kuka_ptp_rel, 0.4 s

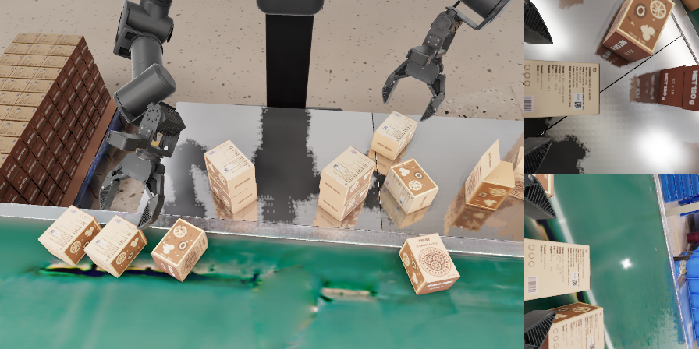R joints -14 -29 17 -98 -60 31 -54, 587 -335 96, 75 -33 -57, -41 -91 -1, 99. L joints -9 116 -67 -146 70 9 15, 199 317 96, 35 -24 -90, -56 -83 0, 100. Camera 1001 39 859, -60 -7 -80, -10 99 -2

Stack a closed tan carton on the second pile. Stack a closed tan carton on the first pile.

R: PTP_REL {A1 -0.87, A2 0.58, A3 0.57, A4 2.77, A5 1.18, A6 -0.99, A7 1.70}
L: PTP_REL {A1 0.30, A2 -2.53, A3 0.38, A4 1.43, A5 -0.26, A6 1.07, A7 0.58}
L: GRIP(100.3)
